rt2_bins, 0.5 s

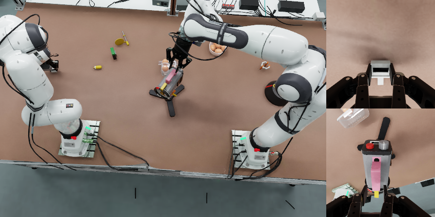R 286 -19 329, -42 24 -88, -49 -87 -1, 36. L 415 783 21, 2 1 -100, -15 99 0, 36. Camera -302 10 1276, 36 1 -93, 6 -100 1

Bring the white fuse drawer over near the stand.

0 128 128 128 128 128 128 150 139 96 162 128 128 78 254
